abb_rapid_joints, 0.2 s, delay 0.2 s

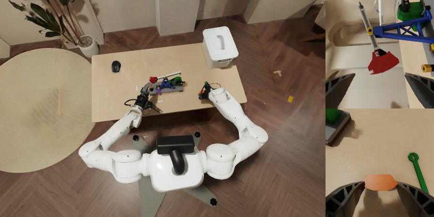R joints -52 -32 33 -86 62 41 -1, 517 -278 44, 51 19 -84, 41 -91 5, 57. L joints 68 -35 -30 -102 37 19 20, 516 126 184, 91 -42 -2, 0 5 -100, 85. Camera -32 48 1280, 33 -1 -94, -5 -100 0
T_ROB_R: MoveAbsJ [-51.6,-32.3,32.6,-86.3,62.4,41.5,-0.6], vmax, fine, tool0;
T_ROB_R: g_MoveTo 57.2;
T_ROB_L: MoveAbsJ [67.9,-35.2,-30.4,-102.2,37.0,18.5,20.3], vmax, fine, tool0;
T_ROB_L: g_MoveTo 84.6;

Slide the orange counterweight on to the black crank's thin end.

T_ROB_R: MoveAbsJ [-50.9,-31.8,28.3,-88.0,48.7,29.6,1.5], vmax, fine, tool0;
T_ROB_R: g_MoveTo 15.9;
T_ROB_L: g_MoveTo 85.4;
